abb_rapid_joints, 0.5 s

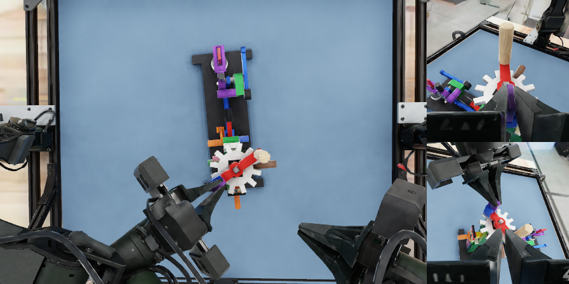R joints 34 93 111 -73 40 19, -112 -103 371, 29 74 -61, 94 -11 32, 3. L joints -26 102 92 -40 -49 -40, -75 10 275, 49 -71 -50, -83 -56 -1, 6. Camera 4 2 697, -2 3 -100, 0 -100 -3
T_ROB_R: MoveAbsJ [33.9,93.3,110.9,-72.8,40.0,19.0], vmax, fine, tool0;
T_ROB_R: g_MoveTo 2.9;
T_ROB_L: MoveAbsJ [-25.6,101.7,91.8,-40.1,-48.8,-40.2], vmax, fine, tool0;
T_ROB_L: g_MoveTo 5.7;

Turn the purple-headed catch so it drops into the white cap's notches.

T_ROB_R: g_MoveTo 2.8;
T_ROB_L: MoveAbsJ [-25.5,101.8,90.8,-39.6,-48.3,-40.7], vmax, fine, tool0;
T_ROB_L: g_MoveTo 0.0;
